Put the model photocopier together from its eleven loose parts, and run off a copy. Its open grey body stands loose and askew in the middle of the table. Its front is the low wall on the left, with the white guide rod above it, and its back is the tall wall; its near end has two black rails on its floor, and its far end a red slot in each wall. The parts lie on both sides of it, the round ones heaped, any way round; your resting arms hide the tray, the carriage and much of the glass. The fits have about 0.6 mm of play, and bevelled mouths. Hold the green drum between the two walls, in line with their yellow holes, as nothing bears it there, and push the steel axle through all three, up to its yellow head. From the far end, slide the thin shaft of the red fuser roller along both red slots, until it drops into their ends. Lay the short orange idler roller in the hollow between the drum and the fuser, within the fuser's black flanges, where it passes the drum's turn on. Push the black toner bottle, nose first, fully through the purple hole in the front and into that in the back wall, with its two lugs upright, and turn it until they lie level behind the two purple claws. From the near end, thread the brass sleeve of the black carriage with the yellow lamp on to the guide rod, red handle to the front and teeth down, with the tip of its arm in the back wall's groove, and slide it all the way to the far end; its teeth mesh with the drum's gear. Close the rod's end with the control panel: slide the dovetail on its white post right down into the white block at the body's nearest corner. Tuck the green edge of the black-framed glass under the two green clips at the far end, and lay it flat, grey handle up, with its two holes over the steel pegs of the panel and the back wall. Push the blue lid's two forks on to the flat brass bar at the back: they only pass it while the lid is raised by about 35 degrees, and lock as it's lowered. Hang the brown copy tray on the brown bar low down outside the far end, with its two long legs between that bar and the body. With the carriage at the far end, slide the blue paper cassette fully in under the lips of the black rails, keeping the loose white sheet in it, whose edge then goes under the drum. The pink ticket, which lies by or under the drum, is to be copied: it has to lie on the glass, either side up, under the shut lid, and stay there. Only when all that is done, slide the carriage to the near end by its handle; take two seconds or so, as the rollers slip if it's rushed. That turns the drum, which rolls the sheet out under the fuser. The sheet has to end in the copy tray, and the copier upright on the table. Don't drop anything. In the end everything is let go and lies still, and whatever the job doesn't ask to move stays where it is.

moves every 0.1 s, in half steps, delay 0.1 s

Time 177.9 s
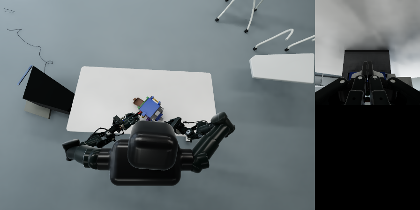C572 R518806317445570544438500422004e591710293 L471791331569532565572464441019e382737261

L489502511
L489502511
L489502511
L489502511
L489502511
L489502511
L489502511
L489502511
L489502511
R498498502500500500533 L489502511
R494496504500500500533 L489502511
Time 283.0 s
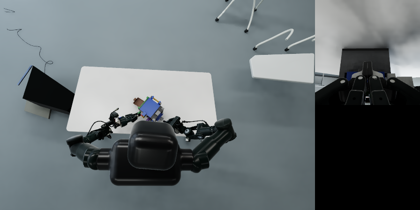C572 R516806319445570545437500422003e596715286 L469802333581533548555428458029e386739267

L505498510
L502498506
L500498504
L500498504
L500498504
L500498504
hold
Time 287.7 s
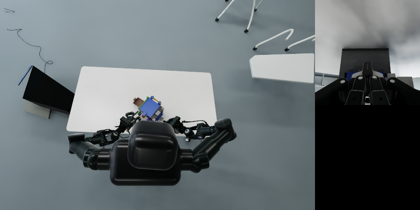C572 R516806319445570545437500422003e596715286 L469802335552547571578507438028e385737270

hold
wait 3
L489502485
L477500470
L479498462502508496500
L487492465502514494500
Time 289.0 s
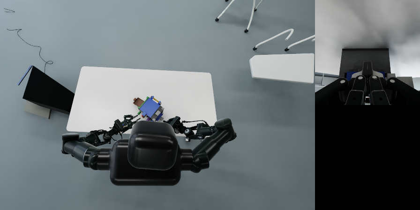C572 R516806319445570545437500422003e596715286 L469797325573537557561501421028e380730270

L515478491507530487500
L515480491507530487500
L517478489507530487500
L511488493503518492500e508512499
L504496500e503510490
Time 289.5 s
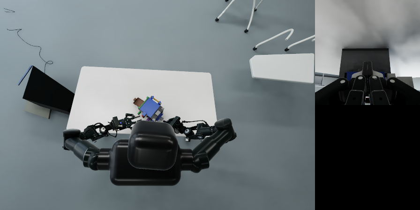C572 R516806319445570545437500422003e596715286 L472792322590525537538500408028e381729275

hold
hold
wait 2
L509502507
L515500517
L520496522
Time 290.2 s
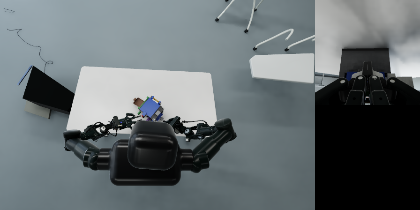C572 R516806319445570545437500422003e596715286 L473792322590525536537499407028e382731274

L520496522e512518495
L514498519e509518491
L505500516
L497500514
L491498515
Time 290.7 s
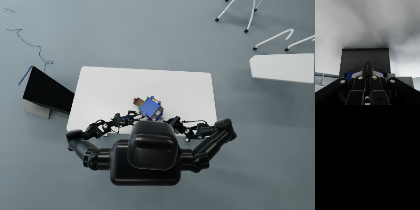C572 R516806319445570545437500422003e596715286 L476792327590525535537499407028e385734274

L485498517
L484498519
L484496519e499504492
L484496519e499504490
L489498515
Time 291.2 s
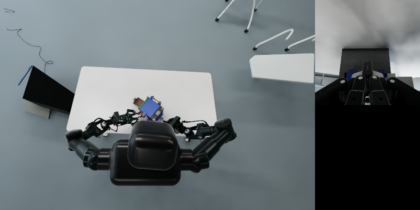C572 R516806319445570545437500422003e596715286 L473792329591525534536499407029e385734274

L491498513
L489498513
L491498511
L489498513
L487496515
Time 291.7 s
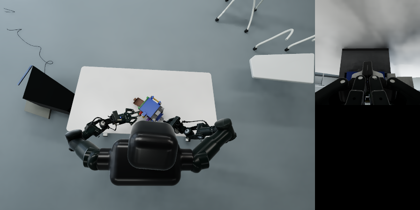C572 R516806319445570545437500422003e596715286 L471792331590525535536499407029e385734274

L489496515
L495496510
L499496508
L498496506
L498496506
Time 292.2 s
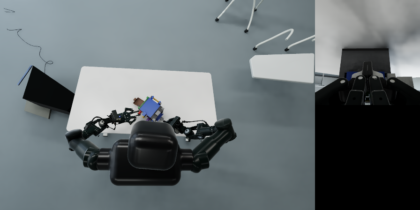C572 R516806319445570545437500422003e596715286 L470793332590525535536499407029e385734274

L498496506
L498496506
L498496506
L498496504
L498496504
L498498504
L500498504
L500498504
L500498504
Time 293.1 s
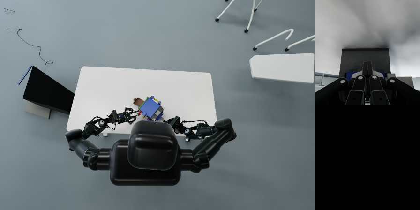C572 R516806318445570545437500422003e596715286 L469792332590525535536499407029e385734274

hold
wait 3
R496500504
R493500509
R491498513500498500500
R491498513
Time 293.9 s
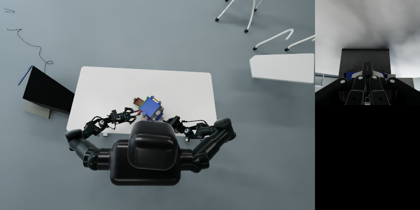C572 R515806319445571544437500422003e595716287 L470792333590524535537499407029e385734274

R491498515
R491498515
R489496515
R489498515500498500500
R493498511
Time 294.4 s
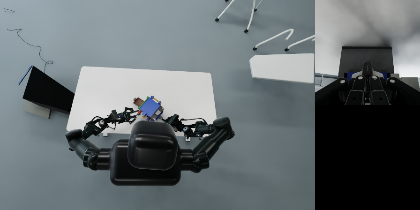C572 R513807322445571544438500422003e594716288 L470792333590524535537499407029e385734274

R497496506
R498496502
R498498502
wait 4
R506498498
R511498493
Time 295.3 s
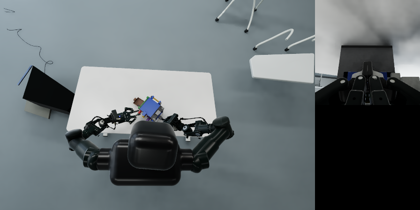C572 R513806323444571543438500421003e594716289 L470792333590524535537499407029e385734274

R515500489
R511504489
R509504487
R511504485
R515504485
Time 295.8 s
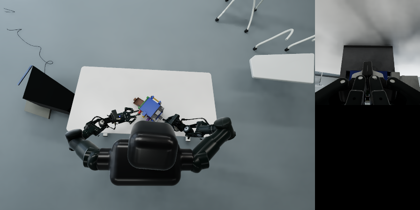C572 R515806322444570544438500421003e595715288 L470792333590524535537499407029e385734274

R513504487
R507504489
R503504492
R502502494
R502502494
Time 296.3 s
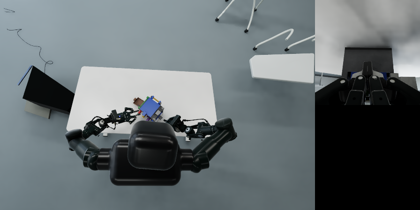C572 R517806320444570544438500421003e596714286 L470792333590524535537499407029e385734274

R502502496
hold
hold
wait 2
L504500496
L509500491
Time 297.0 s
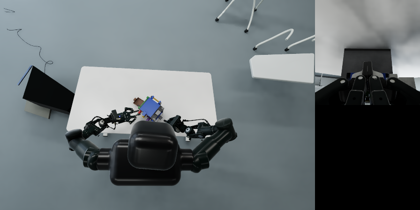C572 R517806320444571544438500421003e596714286 L470792333590524536537500407029e385734274

L513502487
L513504483
L515504483
L516506479
L518506474
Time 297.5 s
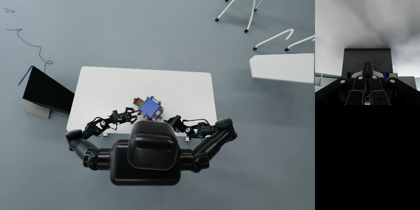C572 R517806320444571544438500421003e596714286 L472791333590524538539501408029e385734274

L518506474
L514506477
L514506477
L518506474
L516506477
